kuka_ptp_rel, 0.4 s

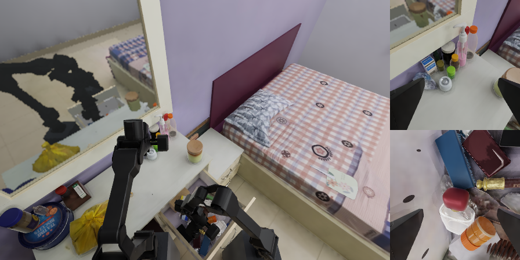R joints 62 136 63 -40 -2 -73, 107 -15 -141, -23 -33 -91, 67 63 -40, 86. L joints 0 71 75 -44 -1 0, 358 233 289, 77 1 -64, 2 -100 0, 86. Camera -97 46 885, 64 -1 -77, -2 -100 0

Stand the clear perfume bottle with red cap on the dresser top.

R: PTP_REL {A1 0.18, A2 1.34, A3 0.52, A4 -0.11, A5 0.03, A6 -1.48}
